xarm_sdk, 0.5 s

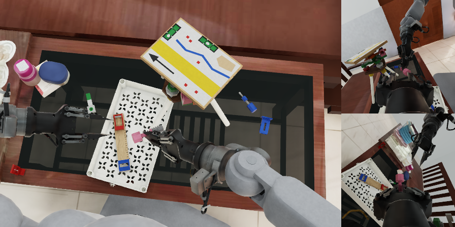R 301 151 231, 4 87 -48, 47 41 78, 10. L 266 237 288, 43 -81 -39, -89 -30 -34, 35. Camera 120 -5 1193, 26 12 -96, 43 -90 0
right.set_servo_cartesian([301.2, 151.2, 230.9, 121.7, -23.2, 163.9])
right.set_gripper_position(95)
left.set_servo_cartesian([266.4, 237.2, 287.9, -138.8, -58.5, -108.1])
left.set_gripper_position(340)

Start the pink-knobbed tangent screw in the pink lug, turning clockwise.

right.set_servo_cartesian([306.2, 165.9, 231.1, 126.7, -28.5, 157.0])
right.set_gripper_position(0)
left.set_servo_cartesian([265.0, 243.7, 270.0, -221.3, -67.6, -14.7])
left.set_gripper_position(336)
